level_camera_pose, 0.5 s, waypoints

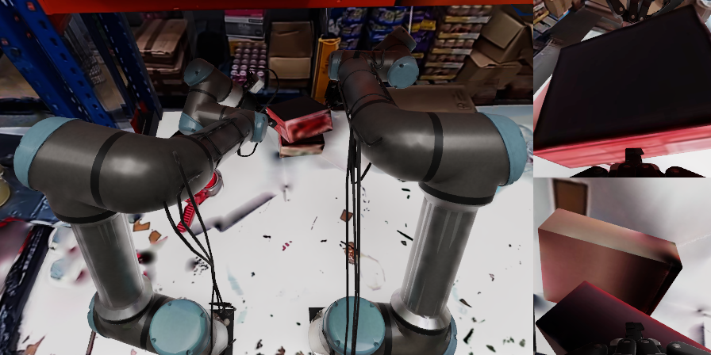R 175 783 762, -63 76 -13, 32 11 -94, 0. L 9 782 707, 63 77 11, 33 -14 -94, 0. Camera 950, -1 84 54, 100 1 0
R544696440437576487532511406000 L502695427563577511533486406000

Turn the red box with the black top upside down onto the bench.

R543694439437577486531508405000 L502694426565576508531483407000
